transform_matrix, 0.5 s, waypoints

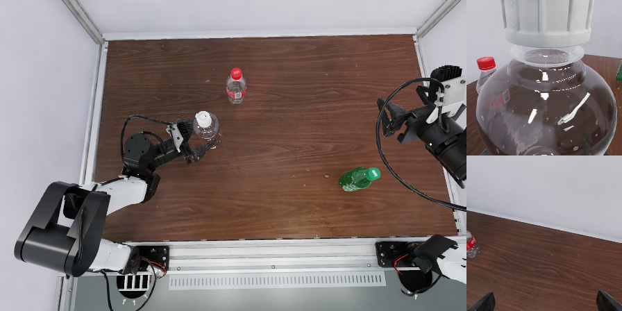R 345 -240 306, 89 23 -40, 27 -96 5, 85. L 338 178 134, 45 -89 -7, -89 -45 -2, 64. Camera 105 109 786, 25 0 -97, -2 -100 -1
right matrix: 0.376 0.273 0.886 0.345 0.150 -0.961 0.232 -0.240 0.914 0.046 -0.402 0.306; gripper: 0.085
left matrix: 0.018 -0.890 0.455 0.338 -0.074 -0.455 -0.887 0.178 0.997 -0.018 -0.074 0.134; gripper: 0.064

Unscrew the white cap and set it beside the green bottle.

right matrix: 0.415 0.290 0.862 0.310 0.147 -0.957 0.251 -0.187 0.898 0.022 -0.440 0.319; gripper: 0.077
left matrix: 0.051 -0.959 0.279 0.324 -0.094 -0.283 -0.954 0.150 0.994 0.023 -0.105 0.176; gripper: 0.023
